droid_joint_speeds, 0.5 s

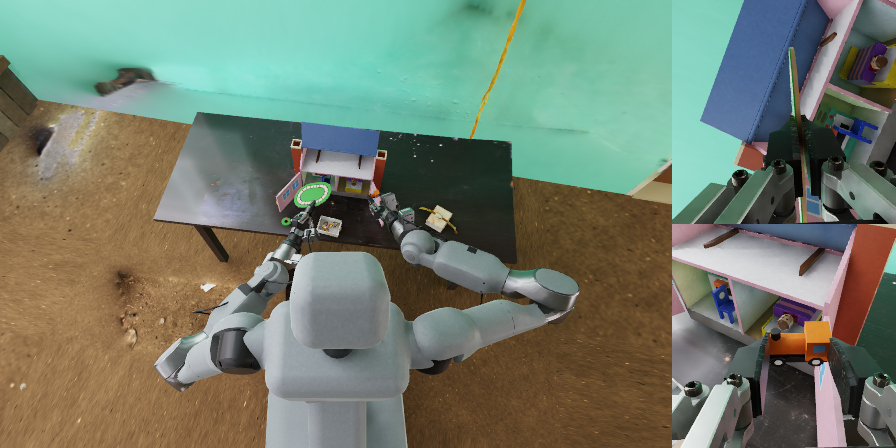R joints 6 20 -61 126 84 -5 36, 547 -135 185, 85 32 -42, 36 -93 0, 38. L joints 66 -49 1 -121 31 16 -6, 512 75 190, 92 -39 -1, -18 -42 -89, 3. Camera -142 7 1274, 47 -1 -88, 0 -100 1

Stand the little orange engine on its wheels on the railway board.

[0.00, 0.00, 0.00, 0.00, 0.00, 0.00, 0.00, 0.73, -0.38, -0.26, 0.34, 0.24, 0.65, 0.30, 0.25, 1.00]
